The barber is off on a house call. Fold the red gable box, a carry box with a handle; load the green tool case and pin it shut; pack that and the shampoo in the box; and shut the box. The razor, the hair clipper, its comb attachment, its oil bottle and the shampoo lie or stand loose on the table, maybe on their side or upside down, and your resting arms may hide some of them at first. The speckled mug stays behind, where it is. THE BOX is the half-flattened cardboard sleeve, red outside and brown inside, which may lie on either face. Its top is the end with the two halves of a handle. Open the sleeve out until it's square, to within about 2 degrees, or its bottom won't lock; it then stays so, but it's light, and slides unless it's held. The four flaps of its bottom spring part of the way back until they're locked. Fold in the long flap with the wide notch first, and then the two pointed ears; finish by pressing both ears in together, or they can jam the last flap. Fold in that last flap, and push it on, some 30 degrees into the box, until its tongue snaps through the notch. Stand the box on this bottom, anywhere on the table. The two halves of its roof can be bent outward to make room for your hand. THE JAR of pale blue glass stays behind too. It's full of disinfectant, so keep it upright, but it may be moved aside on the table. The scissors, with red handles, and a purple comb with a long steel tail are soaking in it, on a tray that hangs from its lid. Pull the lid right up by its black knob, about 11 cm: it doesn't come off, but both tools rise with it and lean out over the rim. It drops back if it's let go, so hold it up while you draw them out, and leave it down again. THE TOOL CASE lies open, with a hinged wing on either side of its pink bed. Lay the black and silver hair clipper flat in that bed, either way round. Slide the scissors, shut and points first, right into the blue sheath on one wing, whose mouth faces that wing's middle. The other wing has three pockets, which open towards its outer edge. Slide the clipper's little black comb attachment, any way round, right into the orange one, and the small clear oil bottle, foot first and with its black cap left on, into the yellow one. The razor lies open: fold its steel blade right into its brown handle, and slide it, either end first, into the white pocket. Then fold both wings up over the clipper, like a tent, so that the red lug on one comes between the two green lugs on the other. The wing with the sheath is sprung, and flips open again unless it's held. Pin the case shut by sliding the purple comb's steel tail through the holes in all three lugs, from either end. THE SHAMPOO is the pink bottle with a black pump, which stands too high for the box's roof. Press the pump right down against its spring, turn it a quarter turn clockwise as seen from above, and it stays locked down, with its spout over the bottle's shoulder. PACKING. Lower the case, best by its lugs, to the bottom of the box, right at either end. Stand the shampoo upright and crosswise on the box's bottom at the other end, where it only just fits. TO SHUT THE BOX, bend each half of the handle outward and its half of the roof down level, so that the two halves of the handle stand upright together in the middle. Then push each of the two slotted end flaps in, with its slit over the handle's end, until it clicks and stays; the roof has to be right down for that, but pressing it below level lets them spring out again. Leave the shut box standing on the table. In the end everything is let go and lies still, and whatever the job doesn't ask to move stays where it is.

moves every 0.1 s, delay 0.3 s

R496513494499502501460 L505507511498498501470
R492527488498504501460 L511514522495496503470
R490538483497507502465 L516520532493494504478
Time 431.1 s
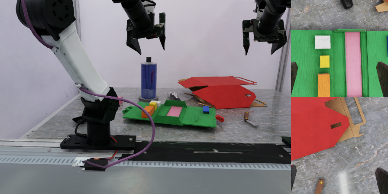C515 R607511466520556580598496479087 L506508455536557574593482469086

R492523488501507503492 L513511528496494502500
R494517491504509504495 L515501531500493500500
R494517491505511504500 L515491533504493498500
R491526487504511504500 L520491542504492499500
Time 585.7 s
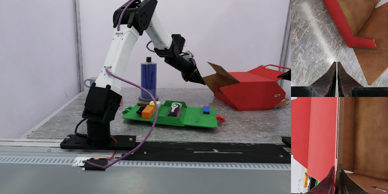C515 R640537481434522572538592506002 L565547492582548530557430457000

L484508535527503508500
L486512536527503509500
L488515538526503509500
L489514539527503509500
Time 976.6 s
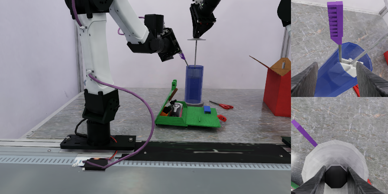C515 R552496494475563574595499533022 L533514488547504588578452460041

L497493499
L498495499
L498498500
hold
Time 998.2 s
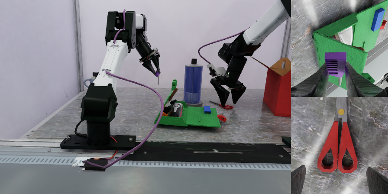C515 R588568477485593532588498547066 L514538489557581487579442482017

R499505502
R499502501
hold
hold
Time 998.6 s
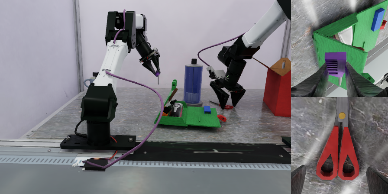C515 R587570478485593532588498547066 L514538489557581487579442482017

hold
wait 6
R500501499500500500460
R500501499500500500460
R501501500500501500460
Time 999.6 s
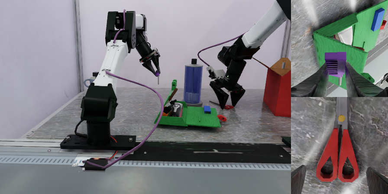C515 R587570478484593533588498547066 L514538489557581487579442482017

R501501499500501499460
R501501499500500499460
R501501499500500499460
hold
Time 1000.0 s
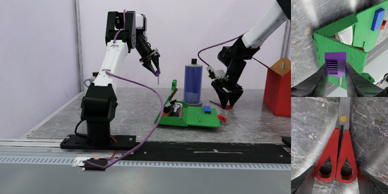C515 R587570478483593533588500547045 L514538489557581487579442482017

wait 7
R501480495500501499490
R501460490500502499490
R501455477500504499490
R501450466500507500490
R497452463503508501490
R495461456502509501490
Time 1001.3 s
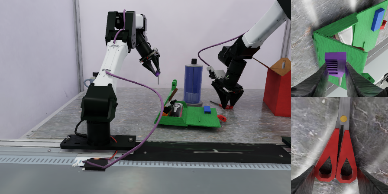C515 R588569475485594530589500546045 L514538489557581487579442482017

R495469453501509500490
R496473454500510499490
R496473454501511499490
R495473455501512500490
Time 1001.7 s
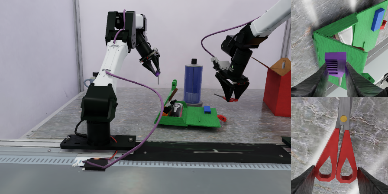C515 R586559466485593533591500541045 L514538489557581487579442482017

R496474455501512500490
R494477455501513500490
R493480454501514500490
R492483454501515499490
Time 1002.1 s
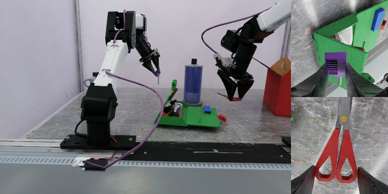C515 R583553450487594533594501533045 L514538489557581487579442482017

R490486455501516499490
R488488457501517499490
R487491458501517499490
R485495461501518499490
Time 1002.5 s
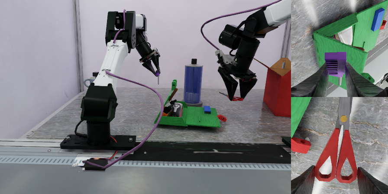C515 R578550438489594534596502526045 L514538489557581487579442482017

R483498465502519499490
R481500468502520499490
R477505473502520498490
R474506477502519499490
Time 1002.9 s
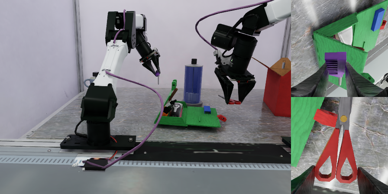C515 R569549424493594533599502515045 L514538489557581487579442482017

R471503483504518500490
R475495491505515502490
R478493495506513502490
R481493497505511502490
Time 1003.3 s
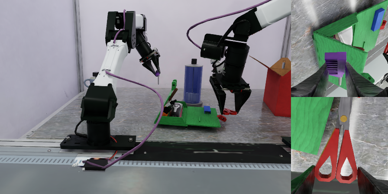C515 R562556413501595530600499502045 L514538489557581487579442482017

R482494497505509501490
R484494497505507500490
R486493499505506500490
R488491500505505500490
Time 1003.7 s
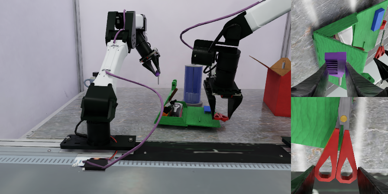C515 R556558411502595531600500492045 L514538489557581487579442482017

R489490501505504501490
R490490501505504500490
R490490501505503500490
R490490501505503500490
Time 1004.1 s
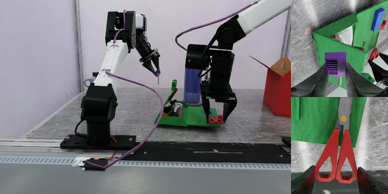C515 R552560409504595531599500487045 L514538489557581487579442482017

R494490502505502500490
R496488503504501500490
R497487504505500499490
R498487504505500499490
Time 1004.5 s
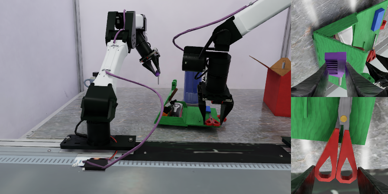C515 R549561408504595531599501484045 L514538489557581487579442482017

R498487504505500499490
R499488504504500499490
R499489504504500499490
R501493503
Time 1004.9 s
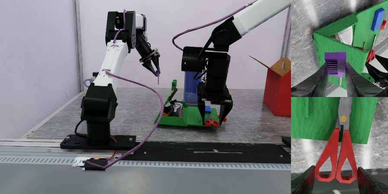C515 R549561408504595531599501484045 L514538489557581487579442482017

R503496501
R502499500
hold
hold
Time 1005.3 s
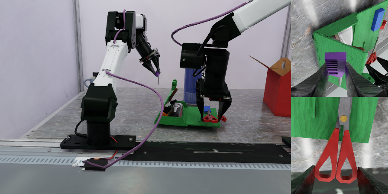C515 R549558409505594535599501484045 L514538489557581487579442482017

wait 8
R499503501498497501490
R500507501496496502490
R501509501495494501490
R503512500494493501490
R508514501494493499490
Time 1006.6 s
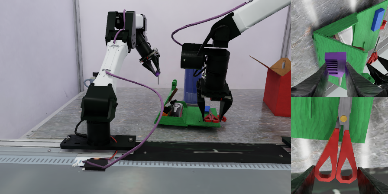C515 R549558409505594535599500484045 L514538489557581487579442482017

R510516500494495498490
R509515499495496498490
R507512498496497499490
R508511498497498498490
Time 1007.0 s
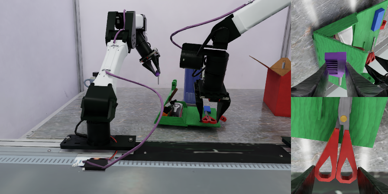C515 R548560410501595533599502490045 L514538489557581487579442482017

R509510498497499498490
R509510498497499497490
R510510498497499497490
R510509498497499497490
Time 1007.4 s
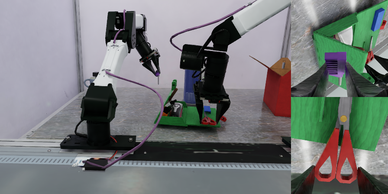C515 R547560410500595532600503491045 L514538489557581487579442482017

R509508498497499497490
R506505499
R502503499
R502502499
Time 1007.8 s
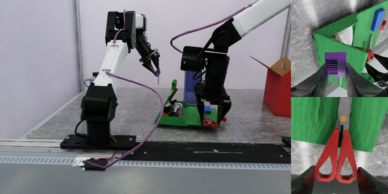C515 R549562409501595531600501492045 L514538489557581487579442482017

R502502499
R501502499
R501502499
R501501499
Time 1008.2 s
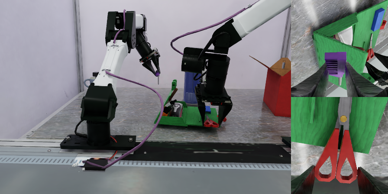C515 R549562409501595530600501493045 L514538489557581487579442482017

R501501499
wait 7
R502501505
R503500511
R504500516
R505500520
R503499521
R501498521
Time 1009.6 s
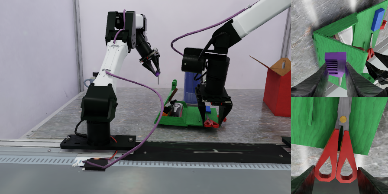C515 R550563411502596528600501491045 L514538489557581487579442482017

R500497522503498501490
R499496522503498502490
R498496523503498502490
R498495524503498502490
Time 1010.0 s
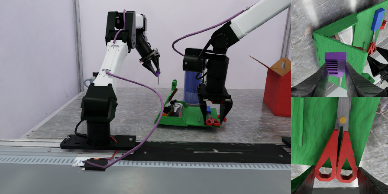C515 R553563416504596527600499490045 L514538489557581487579442482017

R498495522504498501490
R498495520504499501490
R497495518505499501490
R497494519506499501490
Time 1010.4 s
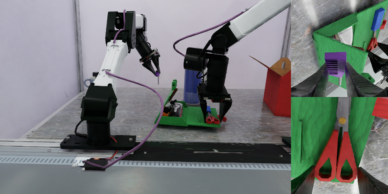C515 R554564421503596526600500491045 L514538489557581487579442482017

R497494519506500501490
R497494520506500501490
R497494519506500501490
R497495520507500501490
